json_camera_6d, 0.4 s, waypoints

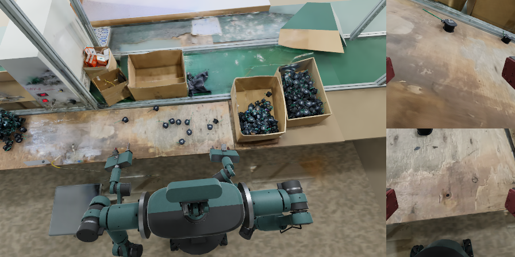R 166 120 1231, -5 -30 95, 99 7 8, 86. L -434 116 1240, -8 -71 70, 92 -32 -22, 86. Camera 1257, -1 -39 -92
{"right": {"position": [0.166, 0.120, 1.231], "rotation": [0.088, -0.950, -0.299, 0.995, 0.068, 0.076], "gripper": 0.086}, "left": {"position": [-0.434, 0.116, 1.240], "rotation": [-0.376, -0.634, -0.676, 0.923, -0.316, -0.218], "gripper": 0.086}}

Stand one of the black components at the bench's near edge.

{"right": {"position": [0.102, -0.007, 1.295], "rotation": [0.054, -0.942, -0.331, 0.996, 0.073, -0.045], "gripper": 0.086}, "left": {"position": [-0.436, 0.115, 1.238], "rotation": [-0.377, -0.632, -0.677, 0.923, -0.316, -0.218], "gripper": 0.086}}
